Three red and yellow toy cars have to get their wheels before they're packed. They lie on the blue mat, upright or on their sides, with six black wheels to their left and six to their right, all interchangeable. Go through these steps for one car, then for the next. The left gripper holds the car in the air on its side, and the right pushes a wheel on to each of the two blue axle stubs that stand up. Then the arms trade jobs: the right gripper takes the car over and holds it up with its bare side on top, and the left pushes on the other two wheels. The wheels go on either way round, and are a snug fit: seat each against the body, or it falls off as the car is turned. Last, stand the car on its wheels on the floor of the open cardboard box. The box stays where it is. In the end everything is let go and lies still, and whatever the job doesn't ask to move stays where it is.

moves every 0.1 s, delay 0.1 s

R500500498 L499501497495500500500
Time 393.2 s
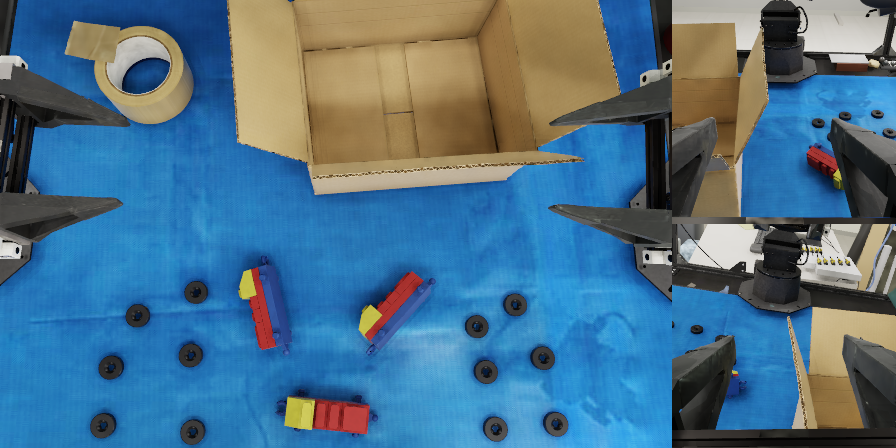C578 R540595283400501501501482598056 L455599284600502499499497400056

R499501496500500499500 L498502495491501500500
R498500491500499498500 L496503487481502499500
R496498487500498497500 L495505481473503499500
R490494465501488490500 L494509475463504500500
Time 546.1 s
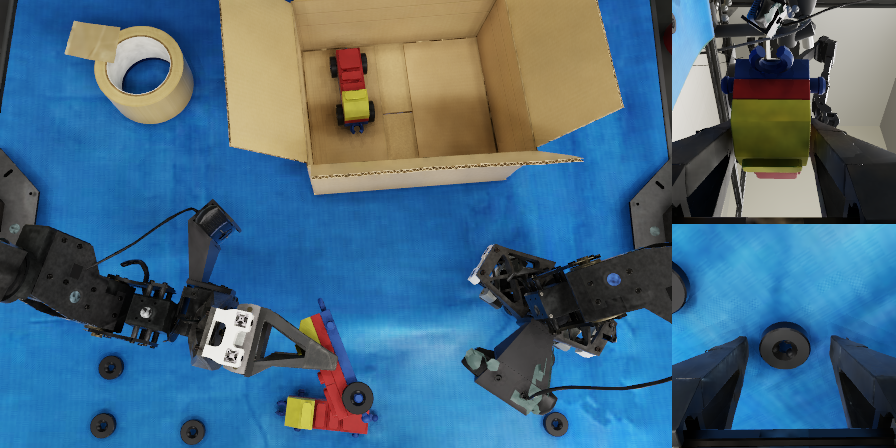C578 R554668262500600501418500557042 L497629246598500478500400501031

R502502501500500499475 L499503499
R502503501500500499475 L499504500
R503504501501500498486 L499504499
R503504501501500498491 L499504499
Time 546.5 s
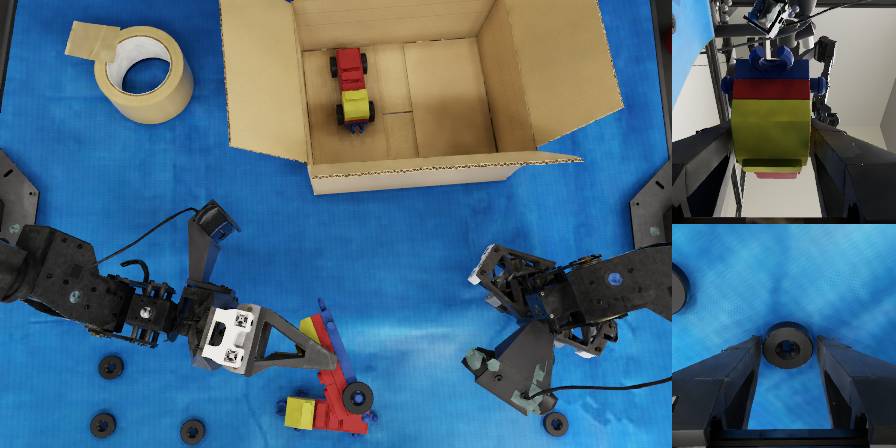C578 R554668262500600500418499557027 L497629246598500478500400501031

R503504501501500498491 L499504500
R503504501501500498491 L499504499
R503504501 L499504500
R504505501 L500503499
R502497501 L499504499
R502490501 L499504499
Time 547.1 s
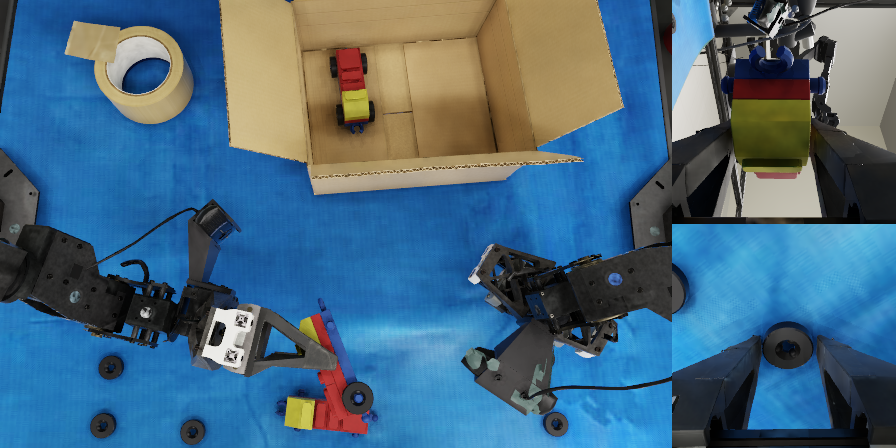C578 R554668262500600501418499557027 L497629246598500478500400501031

R497473500 L499503499
R491459499 L500503499
R479448497 L499504499
R469444497 L499504499
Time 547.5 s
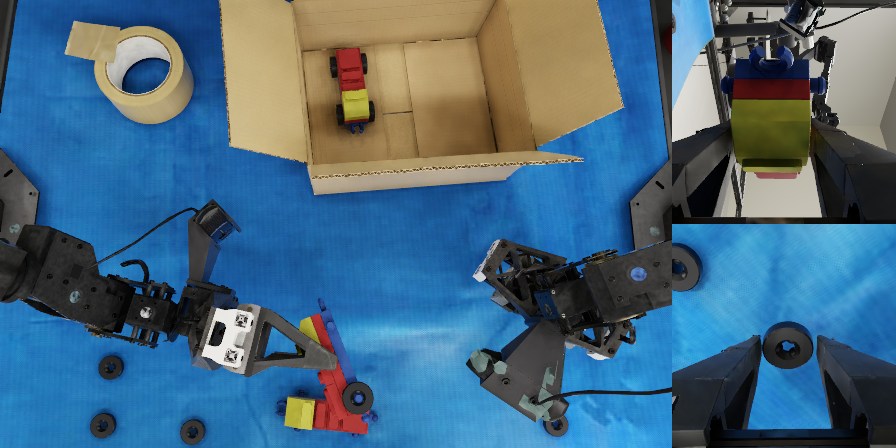C578 R552657261500600501418500557027 L497629246598500478500400501031

R456446496 L499504499
R448450495 L499504499
R442456493499499499490 L499504499
R439459493 L499504500
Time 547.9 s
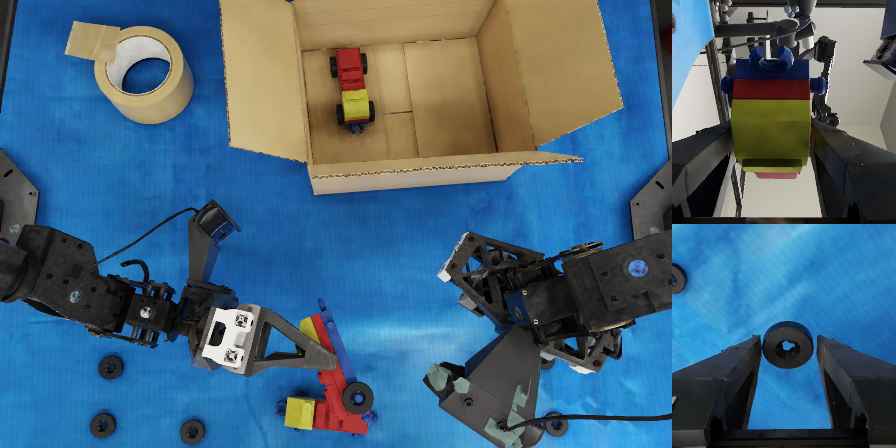C578 R537637259500600501418499557027 L497629246598500478500400501031

R438460494 L499503499
R438461493 L499505500
R441467494 L499504500
R444474494500500500490 L499503499
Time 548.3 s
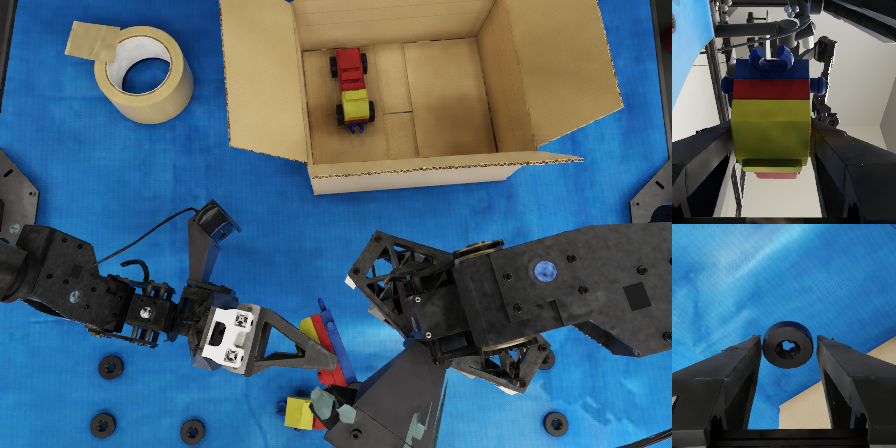C578 R516622256500600500417500556027 L497629246598500478500400501031

R453490496 L499504499
R460504498 L500503499
R472510499 L499504500
R480510499 L499503499
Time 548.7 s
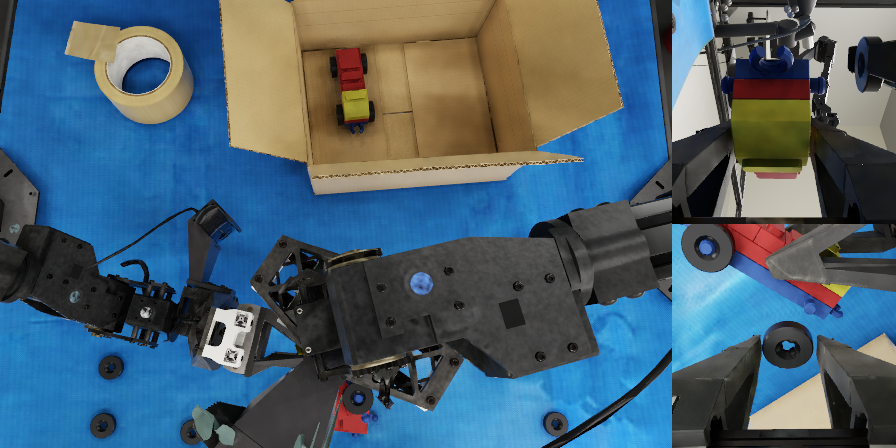C578 R500619254500600500418500557027 L497629246598500478500400501031

R489506501 L500503499
R495503501 L499504499
R497502501 L499503499
R497501501 L500502499
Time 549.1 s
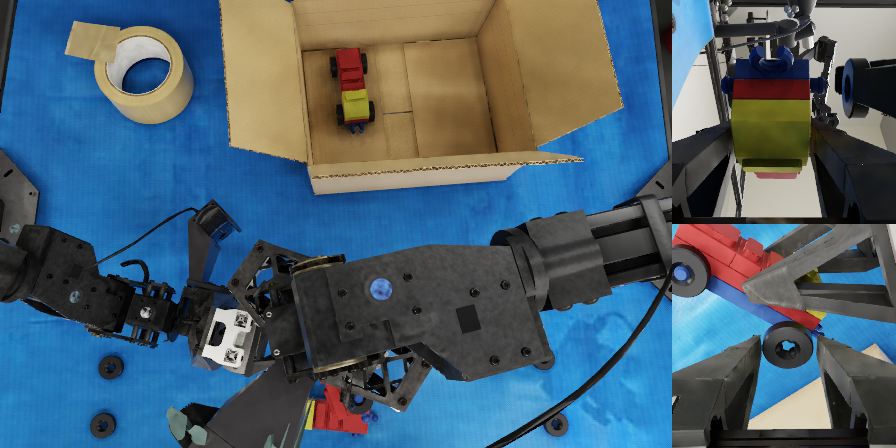C578 R497621254500600500418500557027 L497629246598500478500400501031

R498502501 L499504500
R497502502 L499504499
R497501501 L500503500
L499503499
L500503500
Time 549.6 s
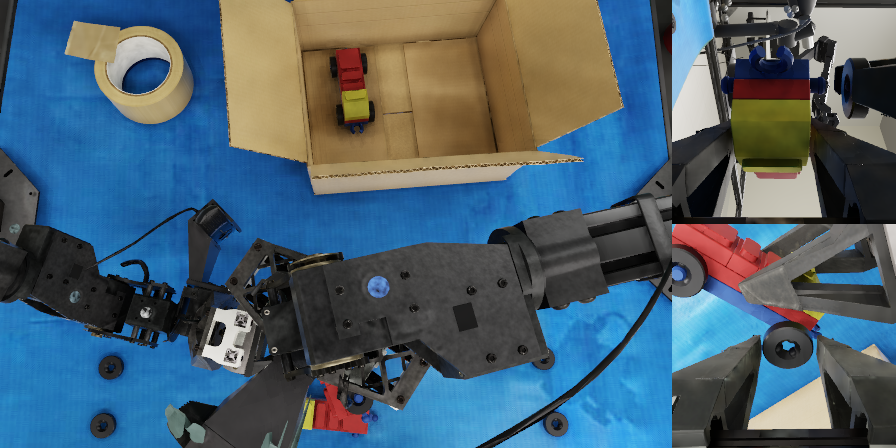C578 R497621254500600500418500557027 L497629246598500478500400501031

L499503499
L499504499
L499504499
L499504499
L499503499
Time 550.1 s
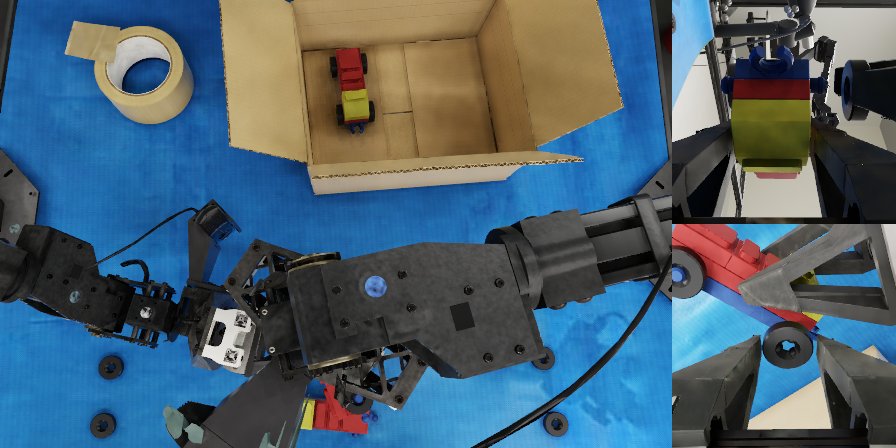C578 R496621254500600500417500556027 L497629246598500478500400501031

L499503499
L499504500
L499504499
L499504499
L499504499
L499504499
L500503500
L500504499
L499504499
L499504499
L499504499
R502498500 L499505500
R505497499500499501490 L500503499
R504497500 L499504500
R503495501 L499503499
R503497500 L499504499
R502499499 L499504499
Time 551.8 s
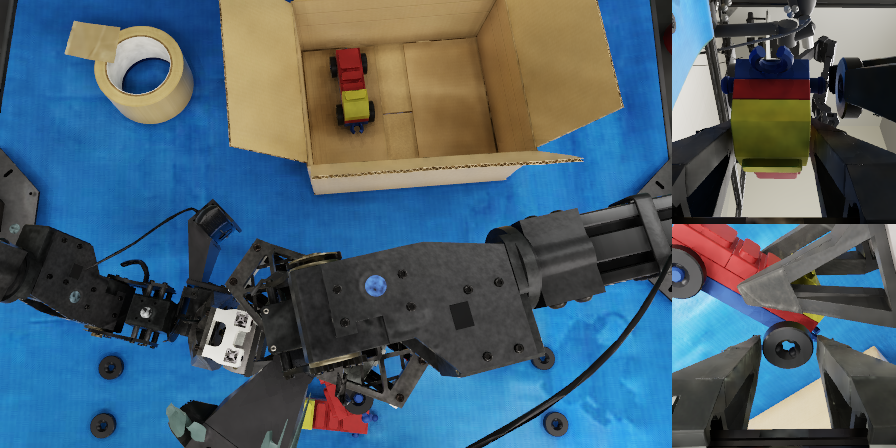C578 R497621254500600500417500556027 L497629246598500478500400501031

R503501499 L499504499
R503502499 L499505500
R503503499 L499504499
R503501499 L499504499
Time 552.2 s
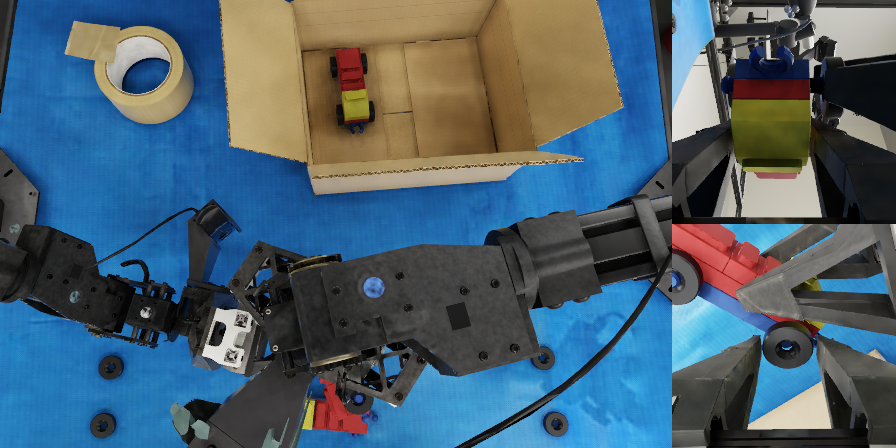C578 R497624254500600500417500556027 L497629246598500478500400501031

R503503499 L499504499
R503502498 L499503499
R503503499 L499504500
R502504500 L499503499
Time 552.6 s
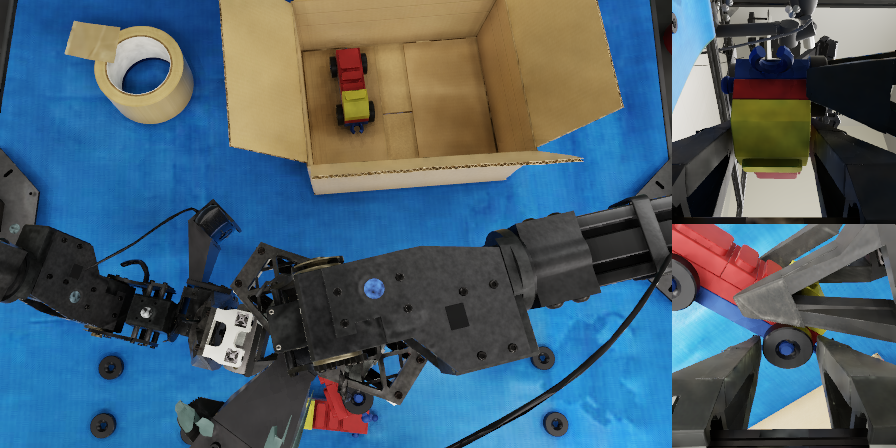C578 R497625254499600500417500556027 L497629246598500478500400501031

R500500500 L499503500
R500500500 L499503499
hold
L499503499
R500500500 L499502499
R500501501 L499503498
R501504500 L499502499
R500506500 L499503500
R500509501 L499503500
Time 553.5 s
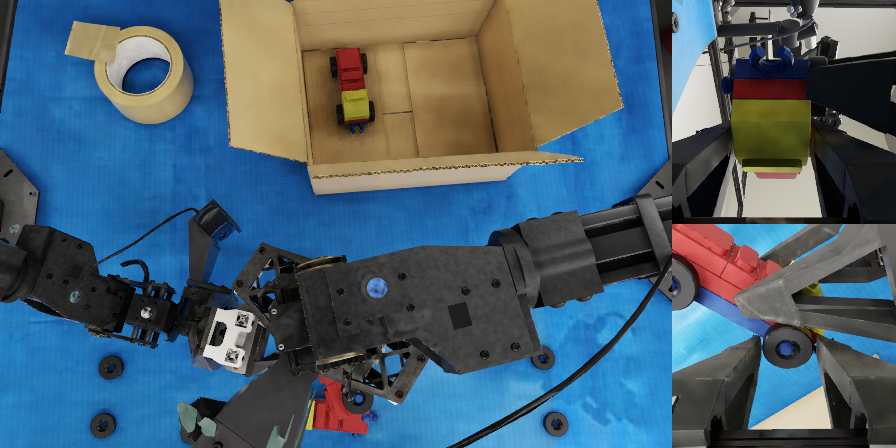C578 R497626254499600499417499556027 L497630246598501478501400501031

R500511500
R501512500
R500500500
R500500500500500500490 L500499498
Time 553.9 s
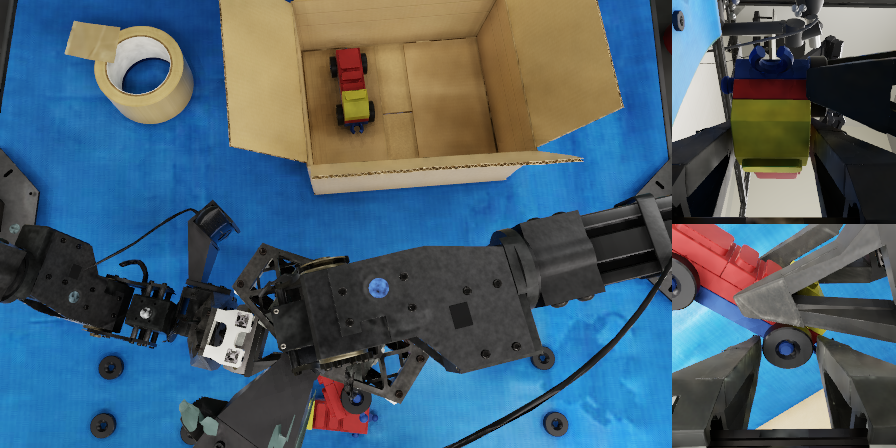C578 R496626254498600499417498556027 L497630246598502478502400501031

L501500500
R500502500
hold
R500502499
R500502500500500500524
